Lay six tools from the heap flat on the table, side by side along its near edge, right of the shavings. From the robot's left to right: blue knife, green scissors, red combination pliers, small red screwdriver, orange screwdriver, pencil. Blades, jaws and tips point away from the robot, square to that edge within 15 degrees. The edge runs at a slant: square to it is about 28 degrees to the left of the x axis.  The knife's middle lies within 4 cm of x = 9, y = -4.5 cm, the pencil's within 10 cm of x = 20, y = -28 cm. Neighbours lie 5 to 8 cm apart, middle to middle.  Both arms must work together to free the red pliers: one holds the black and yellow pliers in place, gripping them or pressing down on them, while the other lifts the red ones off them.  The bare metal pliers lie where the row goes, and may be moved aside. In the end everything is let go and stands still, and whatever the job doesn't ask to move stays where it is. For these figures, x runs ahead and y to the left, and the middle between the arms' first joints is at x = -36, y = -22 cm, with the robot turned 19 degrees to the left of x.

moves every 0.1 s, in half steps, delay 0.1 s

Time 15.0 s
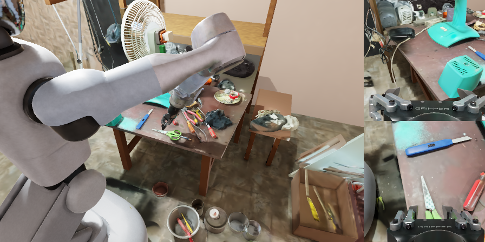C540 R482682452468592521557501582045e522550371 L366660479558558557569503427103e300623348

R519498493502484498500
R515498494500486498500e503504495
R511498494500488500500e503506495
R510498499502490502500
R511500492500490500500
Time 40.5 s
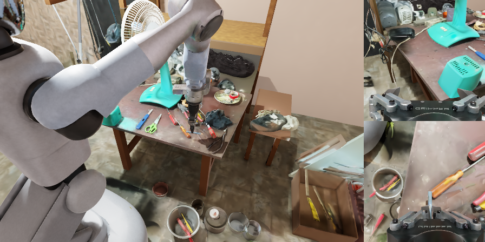C540 R513683443499600499518501598006e509537386 L366660479558558557569503427103e300623348

R557502492500480500495
R550502497502484498495
R552504495500478500495
R536502495500440500495
R518500498502404500495
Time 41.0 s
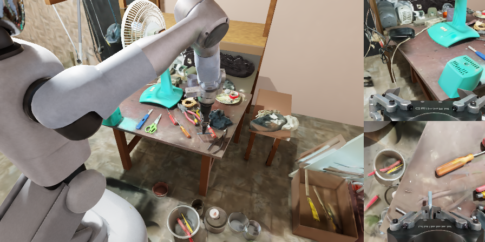C540 R527683441499600499488500599006e513540382 L366660479558558557569503427103e300623348

R498500500500392500495e511510488
R498498500500392500495e519516479
R492502503501394504495
R492502499499392504495
R494524499498434502495
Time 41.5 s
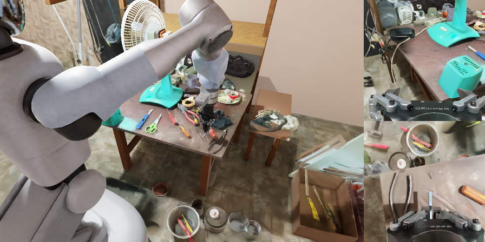C540 R529683441501600500412501547006e515542380 L366660479558558557569503427103e300623348

R496544499500474502495
R495536495e483506537
R500524500e474494542
R506520503
R506518499
